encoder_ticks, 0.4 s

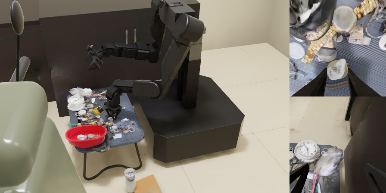R joints -6 10 0 -98 -2 0 50, 596 -269 225, 81 -8 -58, 0 -99 14, 99. L joints 27 -2 -54 61 53 65 -52, 512 58 17, 9 4 -100, 40 -91 0, 37. Torso joints 243. Base. Camera 758 1598 1227, -23 -79 -56, -96 28 0
1978,2162,2048,928,2023,2053,2621,99,2350,2026,1435,2743,2651,2792,1456,37,243,0,0,2048

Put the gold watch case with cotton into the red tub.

1978,2162,2048,928,2023,2053,2621,99,2350,2019,1423,2769,2646,2833,1411,33,243,0,0,2048
